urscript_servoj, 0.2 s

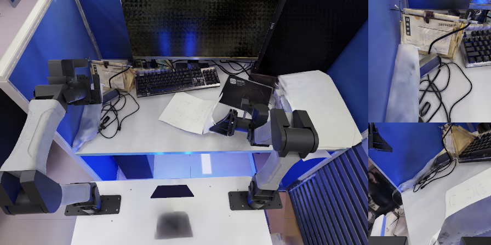R joints -5 99 25 53 -77 15, 280 -163 78, 30 95 -8, 76 -29 -58, 11. L joints 1 72 72 -43 0 -1, 330 310 220, 73 1 -68, 2 -100 1, 74. Camera -191 -10 852, 55 -4 -84, -3 -100 2
servoj([-0.0931, 1.7315, 0.4376, 0.9253, -1.3468, 0.2642]) # right
rq_move(216) # right
servoj([0.0119, 1.2511, 1.2491, -0.7490, 0.0002, -0.0148]) # left
rq_move(0) # left

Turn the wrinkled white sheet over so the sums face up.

servoj([-0.1192, 1.8036, 0.4217, 1.0892, -1.3947, 0.3002]) # right
rq_move(255) # right
